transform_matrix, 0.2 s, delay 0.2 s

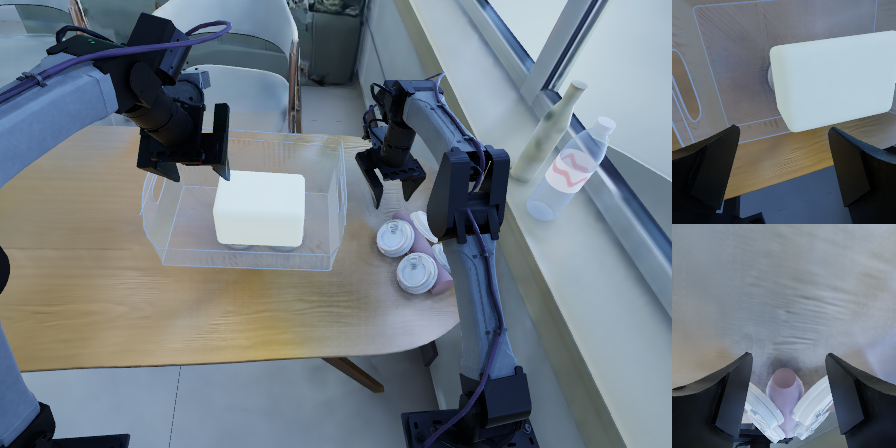R 477 -260 34, 7 -1 -100, 27 -96 3, 71. L 390 118 185, 43 -29 -86, -19 -95 23, 87. Camera -127 2 679, 63 -16 -76, -10 -99 12
right matrix: 0.960 0.272 0.071 0.477 0.274 -0.962 -0.011 -0.260 0.065 0.030 -0.997 0.034; gripper: 0.071
left matrix: 0.885 -0.191 0.425 0.390 -0.067 -0.955 -0.289 0.118 0.461 0.228 -0.858 0.185; gripper: 0.087

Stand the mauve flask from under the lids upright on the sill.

right matrix: 0.956 0.288 0.055 0.469 0.288 -0.958 0.005 -0.258 0.054 0.011 -0.998 0.043
left matrix: 0.887 -0.193 0.420 0.390 -0.068 -0.953 -0.294 0.116 0.457 0.232 -0.859 0.184
